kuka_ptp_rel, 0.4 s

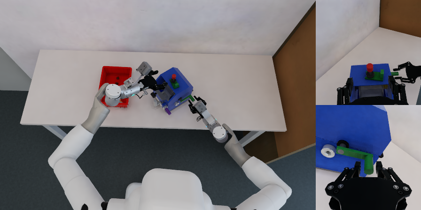R joints 34 46 -59 -90 32 8 -7, 574 -132 109, 83 46 -32, 55 -75 38, 29. L joints -55 41 47 -89 -55 34 -20, 589 46 301, 56 -74 -37, -80 -60 0, 71. Camera 30 42 1267, 40 1 -92, 5 -100 1

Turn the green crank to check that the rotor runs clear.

R: PTP_REL {A1 0.12, A2 -0.13, A3 -0.05, A4 0.47, A5 0.01, A6 -0.70, A7 0.48}
R: GRIP(0.0)
L: GRIP(72.4)
